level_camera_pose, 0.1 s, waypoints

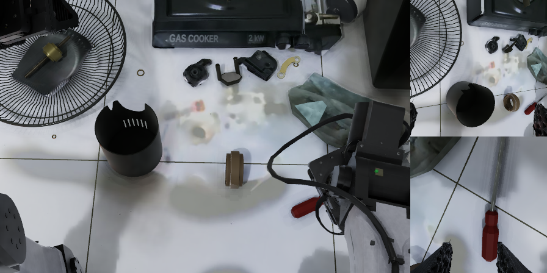R 192 741 217, 4 95 29, 42 25 -87, 38. L -208 556 376, 44 83 34, 89 -46 -3, 93. Camera 825, 0 93 37, 100 0 0
R548685304504595529542525413038 L448639344544583534589454497093

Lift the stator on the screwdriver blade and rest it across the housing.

R548685304506595530542525413038 L448637345546581537588453492094
